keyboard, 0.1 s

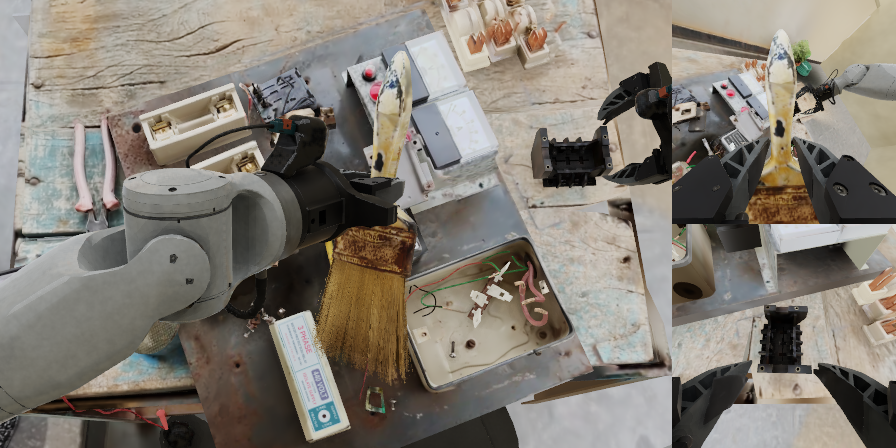R 364 910 380, -51 86 -1, -4 -1 100, 78. L 46 691 249, 63 65 42, 77 -52 -37, 28. Camera 946, 0 96 29, 100 0 0

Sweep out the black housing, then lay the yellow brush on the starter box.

R> d2 r5 s1 q1 L> a4 f3 s2 q1 j2 x28
